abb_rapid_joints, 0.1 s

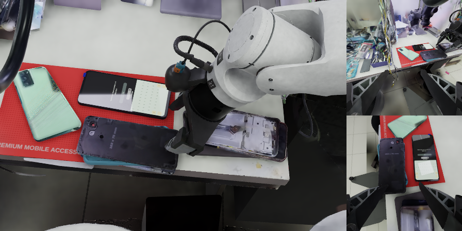R joints -11 -66 -18 -97 77 46 -2, 375 77 45, 11 38 -92, 97 -26 1, 81. L joints 123 -79 -153 -120 2 29 -83, 255 407 154, 74 -31 -59, -38 -92 1, 82. Camera -6 185 711, 51 -14 -85, -9 -99 12
T_ROB_R: MoveAbsJ [-10.8,-66.1,-18.5,-97.1,76.9,46.4,-1.6], vmax, fine, tool0;
T_ROB_R: g_MoveTo 80.9;
T_ROB_L: MoveAbsJ [123.0,-79.4,-153.2,-119.9,2.2,29.0,-83.2], vmax, fine, tool0;
T_ROB_L: g_MoveTo 82.2;

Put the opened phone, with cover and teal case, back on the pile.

T_ROB_R: MoveAbsJ [-11.8,-75.7,-17.6,-92.8,84.1,48.4,-8.4], vmax, fine, tool0;
T_ROB_R: g_MoveTo 82.2;
